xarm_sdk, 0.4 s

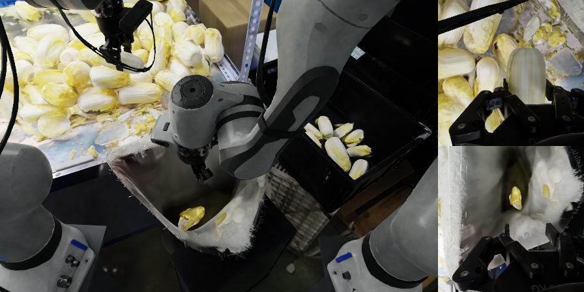R 228 60 64, 20 6 -98, -79 -58 -19, 62. L 543 297 168, 3 -3 -100, -97 26 -4, 57. Camera -194 -10 710, 62 0 -79, 4 -100 2
right.set_servo_cartesian([227.6, 59.5, 64.3, -168.9, -3.9, -54.7])
right.set_gripper_position(600)
left.set_servo_cartesian([543.4, 297.5, 167.8, -177.8, -1.0, -105.0])
left.set_gripper_position(558)

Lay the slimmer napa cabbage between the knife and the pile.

right.set_servo_cartesian([227.7, 59.7, 64.3, -168.8, -4.0, -54.7])
right.set_gripper_position(599)
left.set_servo_cartesian([497.1, 319.4, 169.8, -175.4, -2.2, -96.5])
left.set_gripper_position(170)
